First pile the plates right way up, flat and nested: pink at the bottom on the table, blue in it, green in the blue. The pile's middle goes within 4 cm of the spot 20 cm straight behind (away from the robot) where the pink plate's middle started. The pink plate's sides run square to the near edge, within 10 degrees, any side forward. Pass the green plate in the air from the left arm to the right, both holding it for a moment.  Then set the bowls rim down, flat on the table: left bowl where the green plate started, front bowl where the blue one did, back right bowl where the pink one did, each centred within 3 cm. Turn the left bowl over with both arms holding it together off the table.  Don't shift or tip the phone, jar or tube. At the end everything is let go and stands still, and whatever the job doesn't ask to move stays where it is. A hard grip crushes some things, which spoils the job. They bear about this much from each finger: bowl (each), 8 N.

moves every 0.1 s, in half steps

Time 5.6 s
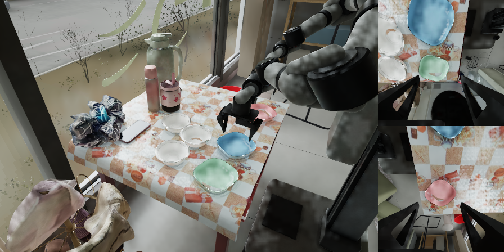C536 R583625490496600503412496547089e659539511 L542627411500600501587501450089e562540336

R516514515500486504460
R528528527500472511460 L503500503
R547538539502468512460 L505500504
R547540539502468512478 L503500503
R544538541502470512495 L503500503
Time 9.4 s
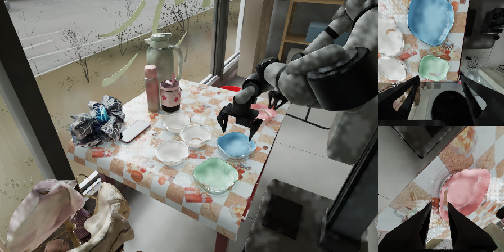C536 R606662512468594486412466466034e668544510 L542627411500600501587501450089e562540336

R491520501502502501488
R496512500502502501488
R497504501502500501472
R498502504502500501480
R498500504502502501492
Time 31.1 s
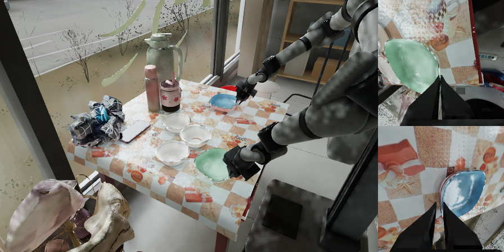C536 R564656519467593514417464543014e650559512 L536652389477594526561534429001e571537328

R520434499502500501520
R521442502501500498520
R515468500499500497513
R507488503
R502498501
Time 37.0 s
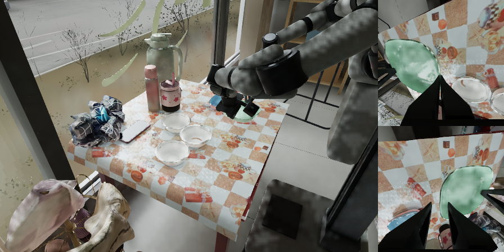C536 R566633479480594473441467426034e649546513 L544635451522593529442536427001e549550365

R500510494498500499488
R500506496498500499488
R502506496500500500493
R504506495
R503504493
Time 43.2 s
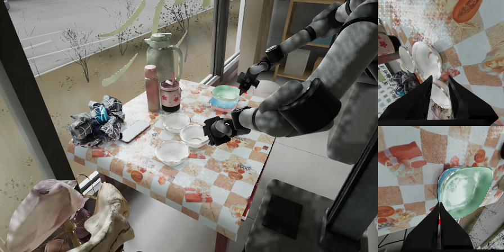C536 R565646521470594514414467540001e653552513 L519650435470582549542557429033e556557345

R497498503
hold
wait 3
R500504500
R499510502
R500512500499500497500
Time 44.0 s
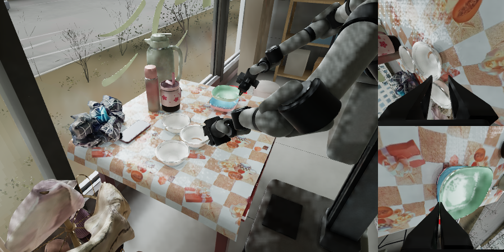C536 R565647521470594515415466540001e653552513 L519650435470582549542557429033e556557345

R500512500
R500512500
R502514501
R501512498496498498500
R499508497
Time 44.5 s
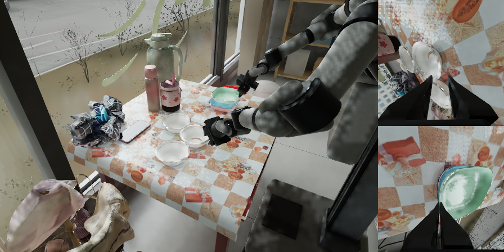C536 R565650522470595514415467540001e652554513 L519650435470582549542557429033e556557345

R499510497
R502514496
R500514496
R498512499499498497500
R498510499
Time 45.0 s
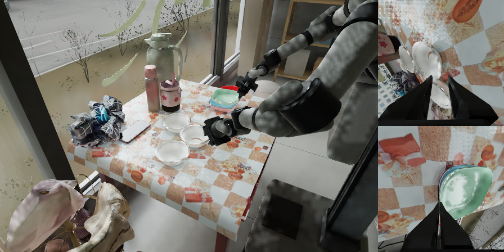C536 R565652522471595513414468541001e652556513 L519650435470582549542557429033e556557345

R499508497
R500512496
R501512498
R502514496
R500514496
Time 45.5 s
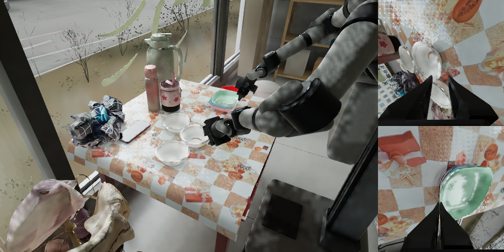C536 R565655523472595513414469540001e651557513 L519650435470582549542557429033e556557345

R500514496
R500514496
R502512496
R502512496
R502512496
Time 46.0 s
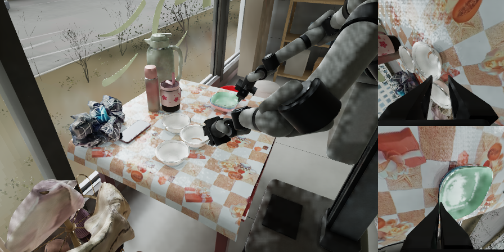C536 R564657523471595513414469540001e650559513 L519650435470582549542557429033e556557345

R502512496
R503512497
R502510496
R502510496
R502512496
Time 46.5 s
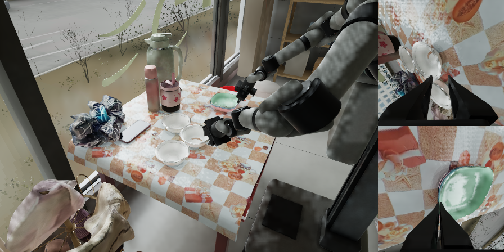C536 R564659523471595513414468540001e650560512 L519650435470582549542557429033e556557345

R502514494
R500500500500500500500
R500500500
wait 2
R503502499500500500514
R503502499500500500514
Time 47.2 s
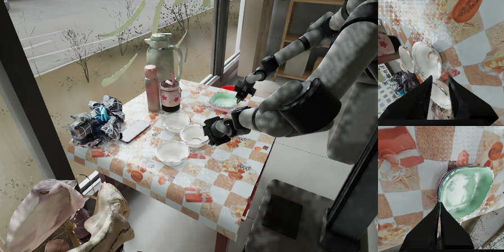C536 R564659523471595514414467540008e650560512 L519650435470582549542557429033e556557345

R501500498500500500512
hold
hold
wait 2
R505490498
R508478497
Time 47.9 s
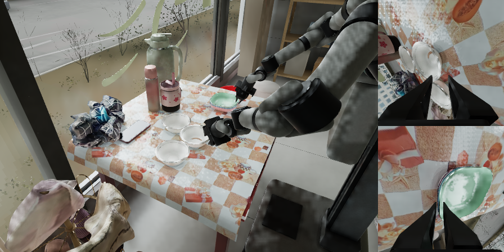C536 R564658522470595513414467540014e650559512 L519650435470582549542557429033e556557345

R515454495
R520436499
R518432503503500499520
R518442503501502498521
R513470501501502498513
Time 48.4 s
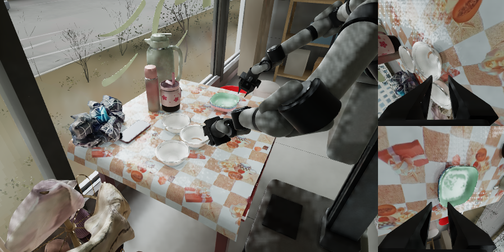C536 R567646521470594514415467540033e655551513 L519650435470582549542557429033e556557345

R507488503
R506500502
R504500500
hold
hold
L489520511
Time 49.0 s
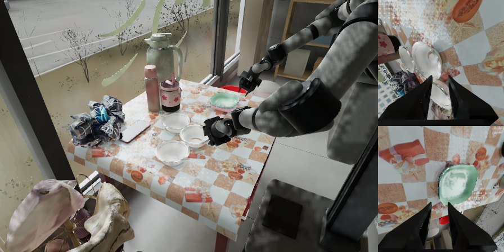C536 R568645521470594514415467540034e656550513 L519650435470582549542557429033e556557345

L478538523
L477548530
L490548530
L496538526
L494530519
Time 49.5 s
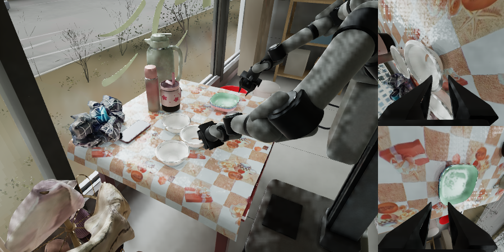C536 R568645521471595514415467540034e656550513 L514659441469582548543557430033e554566351

L497518514501500498489
L498512510501500498489
L500506504501502498480
L502504501500502500487
L498504499500500500494
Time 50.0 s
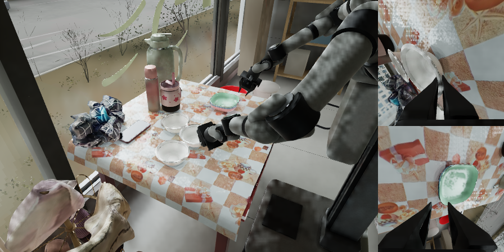C536 R568645521471595514415467540034e656549513 L514661442470582549543557430007e554568353

hold
hold
hold
L503490499
L507480499
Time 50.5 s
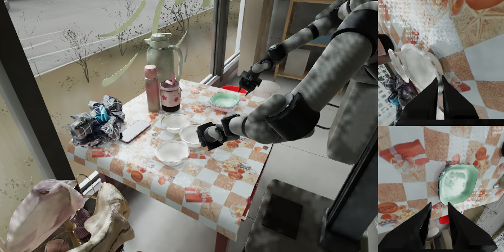C536 R568645521471595514415467540034e656549513 L514661443471582549543557430007e554568353

L511466500
L509458499
L510448496
L516444498
L512462498
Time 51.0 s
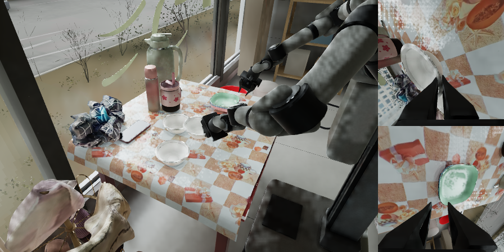C536 R568645521471595514415467540034e656549513 L518651444471582550542558430007e554562350

L502484496
L500500494
L501504492
L502502494
L502502494
L500502496
